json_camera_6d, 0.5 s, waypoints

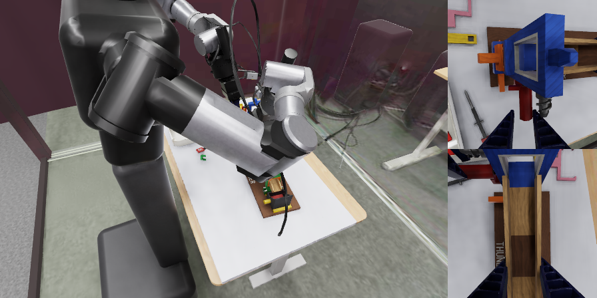R 143 -70 931, -10 36 93, 96 -20 18, 34. L 56 -134 987, 35 80 49, 24 43 -87, 23. Camera 821, 0 -69 -72
{"right": {"position": [0.143, -0.070, 0.931], "rotation": [-0.250, -0.913, 0.321, 0.963, -0.199, 0.184], "gripper": 0.034}, "left": {"position": [0.056, -0.134, 0.987], "rotation": [0.906, -0.422, 0.041, 0.241, 0.431, -0.870], "gripper": 0.023}}

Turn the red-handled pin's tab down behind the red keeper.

{"right": {"position": [0.143, -0.070, 0.931], "rotation": [-0.249, -0.914, 0.320, 0.963, -0.198, 0.184], "gripper": 0.029}, "left": {"position": [0.056, -0.134, 0.986], "rotation": [0.906, -0.422, 0.041, 0.240, 0.430, -0.871], "gripper": 0.016}}
